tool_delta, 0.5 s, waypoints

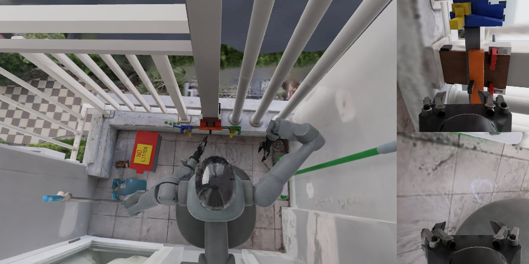R 333 1628 263, -27 81 -52, 11 -51 -85, 84. L -44 1548 376, 45 30 84, 9 -95 30, 61. Camera 1834, -6 96 27, 100 7 0

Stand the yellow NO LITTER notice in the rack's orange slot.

R500500500500500500500 L658455404551531465499
